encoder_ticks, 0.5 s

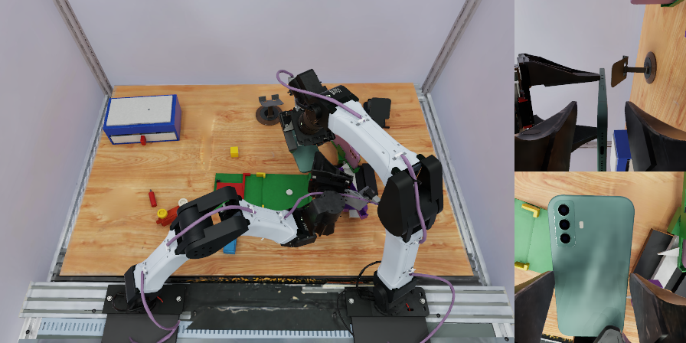R joints 29 106 100 -58 6 11, 369 -106 175, 42 13 -90, 29 -96 0, 71. L joints -72 130 80 45 -58 85, 323 -145 165, 97 -24 -5, -5 -1 -100, 42. Camera -196 -4 958, 52 2 -85, 1 -100 -2
2380,3257,3186,1390,2111,2178,71,1234,3529,2963,2560,1392,3011,42

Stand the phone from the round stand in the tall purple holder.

2380,3257,3186,1389,2111,2178,30,1233,3524,2961,2553,1390,3011,43
